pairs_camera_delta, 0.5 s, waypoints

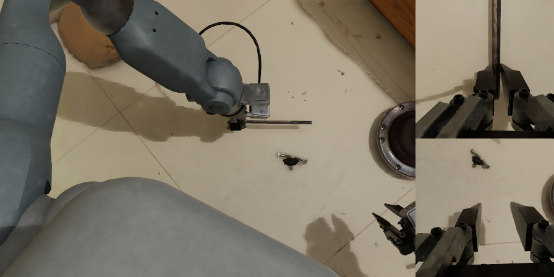R 360 151 956, -30 -28 91, 82 -57 10, 32. L 89 -43 1153, 24 19 95, -1 98 -19, 9. Camera 1207, 0 -17 -99

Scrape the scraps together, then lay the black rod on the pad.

R: position x=+0 y=+0 z=+0 grip=+1 | L: position x=+6 y=+55 z=+3 rotation rx=-6.4 ry=-3.6 rz=-20.4 grip=-9
